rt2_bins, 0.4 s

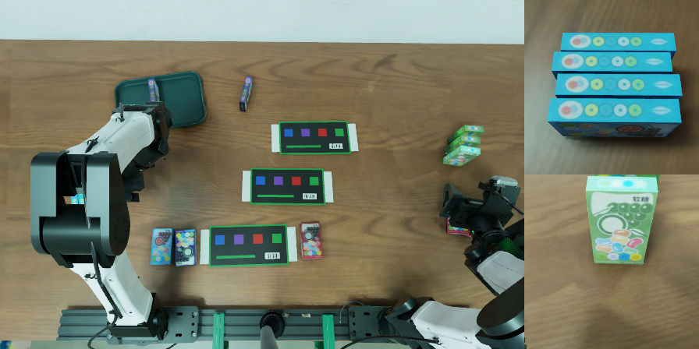R 281 -446 71, 86 -15 -49, -16 -99 2, 81. L 300 373 79, -20 74 -64, 97 26 -1, 89. Camera 65 32 799, 33 -1 -94, 0 -100 1

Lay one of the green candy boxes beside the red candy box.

0 135 122 125 127 122 128 24 128 128 128 128 128 128 0
